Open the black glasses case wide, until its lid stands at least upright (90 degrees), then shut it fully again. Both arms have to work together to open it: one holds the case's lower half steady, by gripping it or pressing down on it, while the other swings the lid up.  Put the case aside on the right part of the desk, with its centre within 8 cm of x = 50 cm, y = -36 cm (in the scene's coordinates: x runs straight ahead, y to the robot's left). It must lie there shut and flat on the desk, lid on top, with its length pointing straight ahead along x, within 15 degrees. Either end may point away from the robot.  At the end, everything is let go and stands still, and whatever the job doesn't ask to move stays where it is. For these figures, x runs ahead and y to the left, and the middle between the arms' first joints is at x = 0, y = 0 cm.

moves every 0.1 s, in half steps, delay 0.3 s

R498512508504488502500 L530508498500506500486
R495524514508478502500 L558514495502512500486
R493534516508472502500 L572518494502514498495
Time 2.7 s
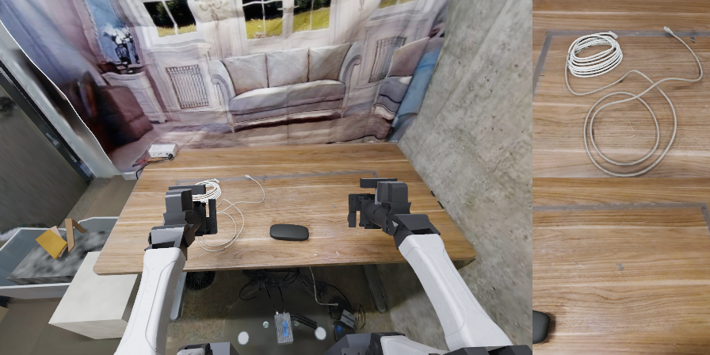C545 R571657357498567574600501503074 L443654350494566575600501508074

R489548515508464502500 L577528490500512498494
R483546517510460505500 L573534490498510500484
R483542519510460505500 L569536492498508500500
R481542521512458505500 L569538492498508500493
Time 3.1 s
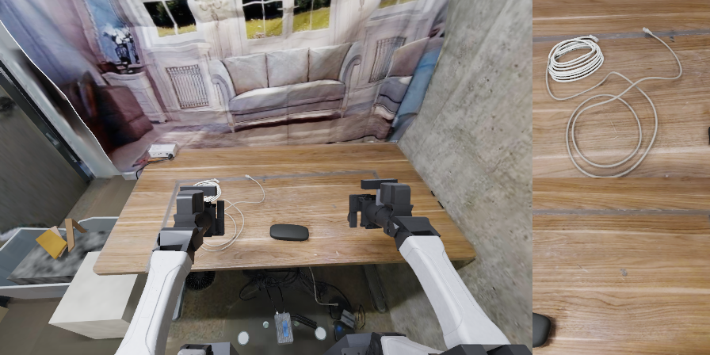C545 R571658359493564576600502507074 L450654350499564577600501500063

R481546523512456505500 L568538494500506500485
R481552519510460505500 L564536496500506500500
R481556517508458504500 L566540496500506500492
R479554517510456505500 L568544498500506500487
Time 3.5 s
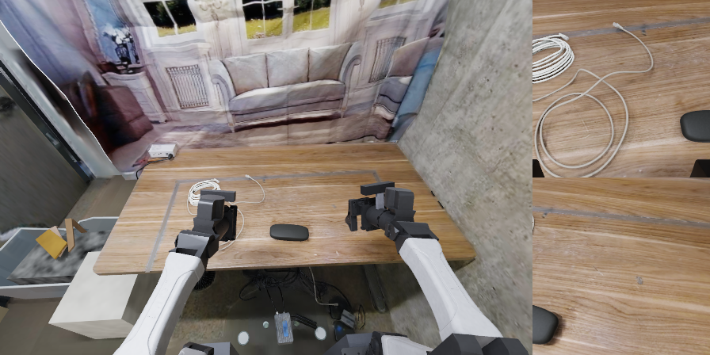C545 R570663362478559578597503525074 L465658349507564576600500491032

R481548517510458505500 L564548500498506500500
R479552515510458505500 L566554500496508502493
R477554513512458505500 L566556502498508502488
R479552509510460505500 L564554502498508502500
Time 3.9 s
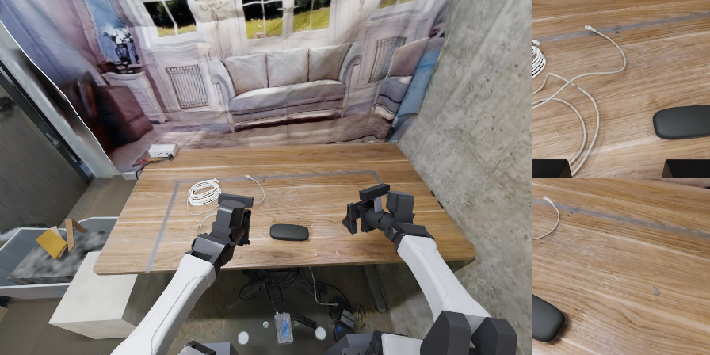C545 R569668365465555576592504540074 L475660348513562577599500484018

R479556509510458507500 L566558502498508502500
R481556509512456507500 L566560504498508500494
R482552507510460507500 L560558503498506500500
R480554505512458509500 L562562502498506502495
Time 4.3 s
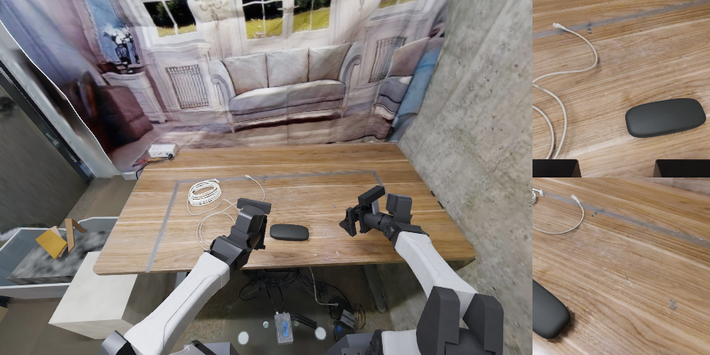C545 R567674368451550571583503555074 L488666347519562576597500476013

R476554505514456509500 L564564504500506502500
R480544505512462509500 L552556503500506502500
R480544505514462509500 L544560503498504502500
R480534507516462509500 L536556504498502502500
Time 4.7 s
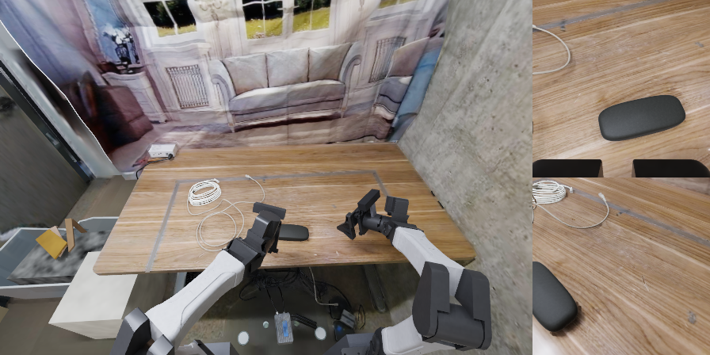C545 R565682371435545561570504571074 L500673348525562574595499469000

R482534507513464511500 L536556504498504502500
R484530501510472509500 L526552499
R484528493504478508500 L516548499
R485524489502482508500 L512546499
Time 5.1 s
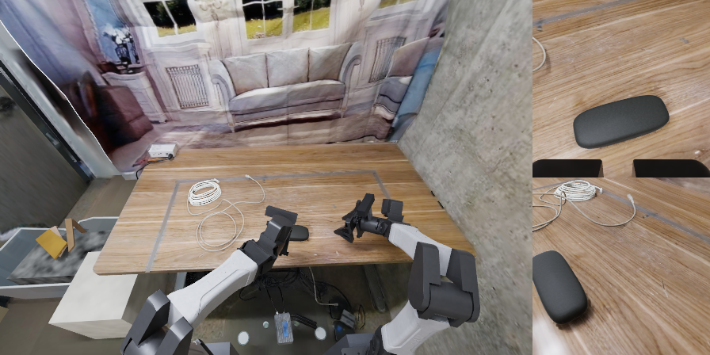C545 R563689372424540551557502582074 L508679349528562574594499465000

R486524491500484508500 L512546499498500504500
R487524489498486508500 L508548496
R489524487498488508500 L506548496496500504500
R489524487498488508500 L504546496496500504500
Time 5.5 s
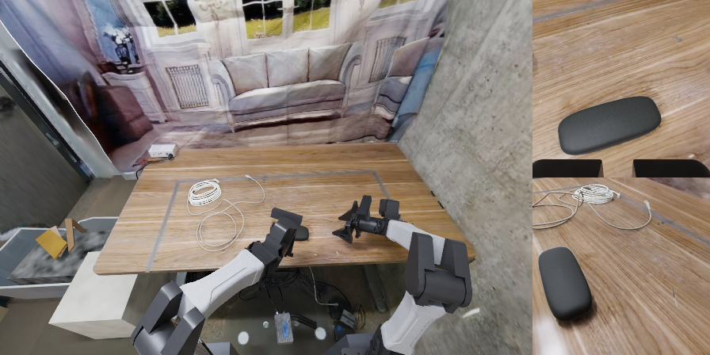C545 R562693373418536545548499588074 L512682350530561573593499463000

R489524489498488508500 L504544494496500504500
R488524491496490508500 L506544492496502506500
R491518489496492506500 L502540492494502506500
R493514490496494506500 L498536492494500506500
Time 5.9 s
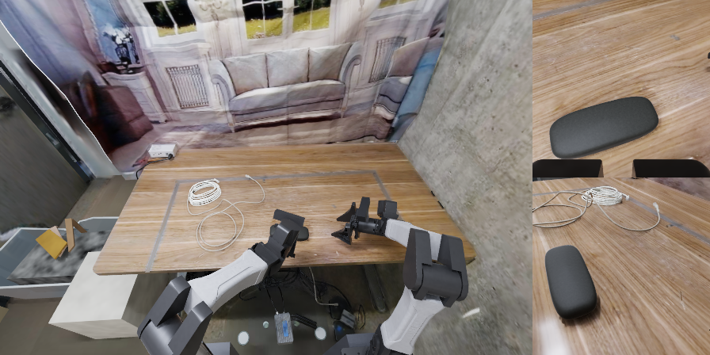C545 R560695373416534542544499590074 L514685351530560574593499463000

R495510490496496506500 L494532492494500506500
R495512490494496506500 L495528490496500506500
R495512490494498506500 L494528492496500506500
R495514490494498506500 L494528492496500506500
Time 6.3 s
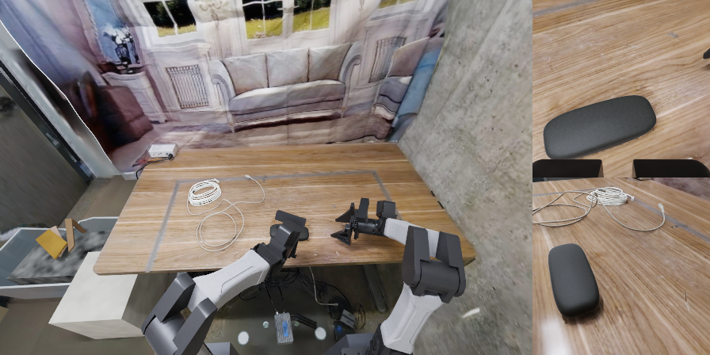C545 R560696373414533540542499591074 L515687351531561573592499462000

R495514490494498504500 L495530490496500506500
R495514490494498504500 L495530490494500506500
R495514490494498504500 L493530490494500506500
R495514490494498504500 L493530490494500506500
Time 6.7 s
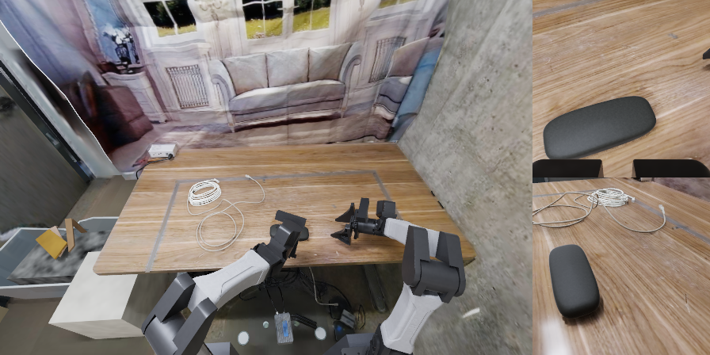C545 R560696373414533539541499591074 L515686351531560573592499462000

R495514490494498504500 L495530490494500506500
R497512490494498504500 L493530490494500506500
R496510492494498504500 L493530490494500506500
R496506494 L495530490494500506500
R498502496 L495530490494500506500
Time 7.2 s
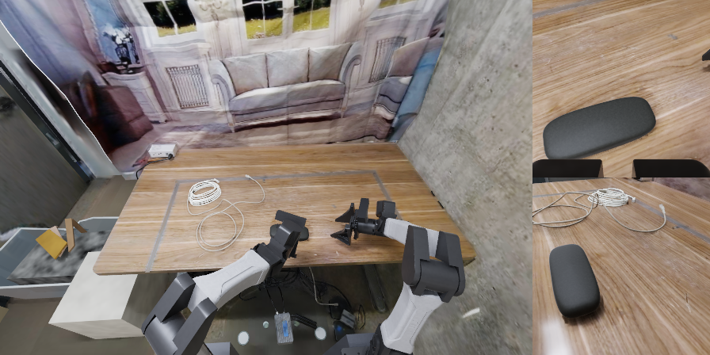C545 R560696373414533539541499591074 L515686351531560574592499462000

L493530490494500506500
L493530490494500506500
L493530490494500506500
L493532490494500506500
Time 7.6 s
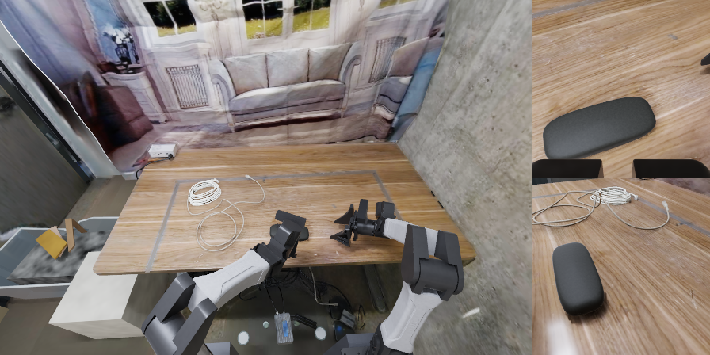C545 R559697372413533538541502591074 L515686351531560574592499462000

L495530490494500506500
L495530490494500506500
L495526490496500506500
L495524490496500504500
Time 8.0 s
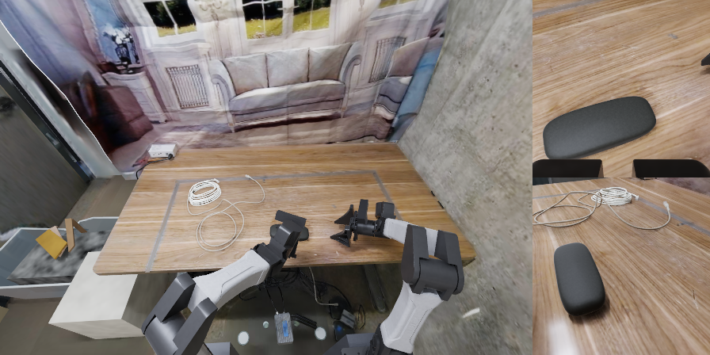C545 R559697372413532538540502592074 L515686351531560574592499462000

L495524490496500504500
L494522492496500504500
L496520494
L496518494
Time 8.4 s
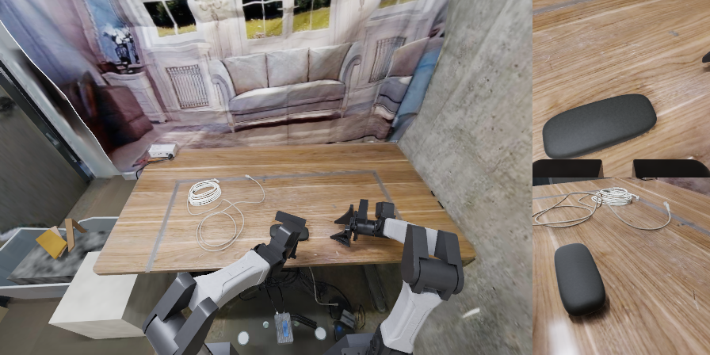C545 R559697372413532537540502592074 L515688351531561573592499462000

R477500513512494503500 L500546500484496503500
R456502526524488503500 L502574506474490503500
R439508521524484507500 L507586512466490504500
R424516506515480511500 L507582514464488504500
R424522494507480514500 L509558521468490504500
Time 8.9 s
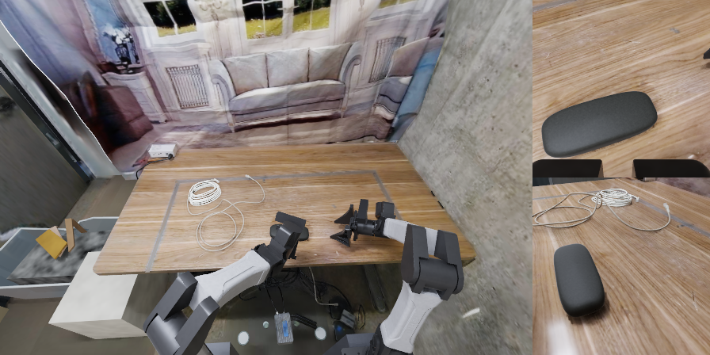C545 R559697373413531538540500592074 L515690351530563572593499462000

R436520490505484514500 L511542521472494504500
R456514491503488510500 L507530512478496505500
R465512490502492508500 L504528508481498509500
R469510490500492508500 L502528504481498513500
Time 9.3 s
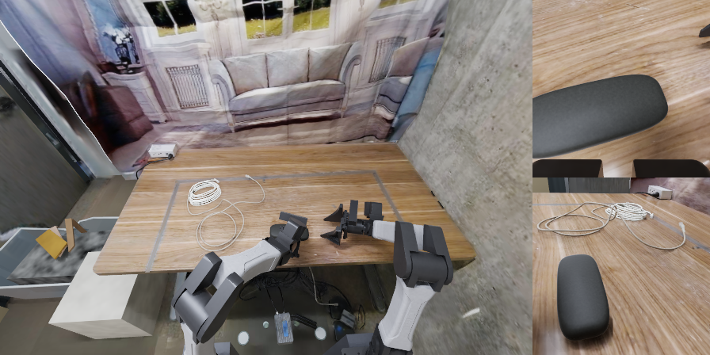C545 R549700375408524531530494595074 L518701355525573563594496467000

R469512486498492508500 L504528508483500513500
R471516484494492508500 L500524504485500513500
R475518481492494508500 L492522496487500511500
R479518479490496505500 L488520491489498509500
